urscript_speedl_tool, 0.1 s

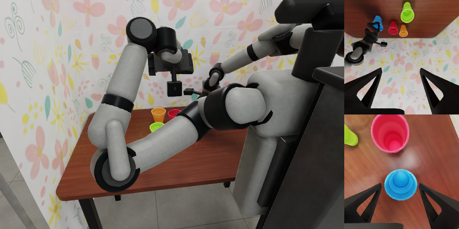R 131 495 846, -29 95 13, 40 0 91, 89. L -12 205 633, -12 63 77, -99 -1 -15, 89. Camera 586, 0 51 86, 100 0 0

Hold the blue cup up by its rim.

speedl(in_tool([-0.004, 0.001, 0.024, 0.00, 0.00, 0.00]), a=5) # right
rq_move(2) # right
speedl(in_tool([0.000, 0.000, 0.000, 0.00, 0.00, 0.00]), a=5) # left
rq_move(2) # left
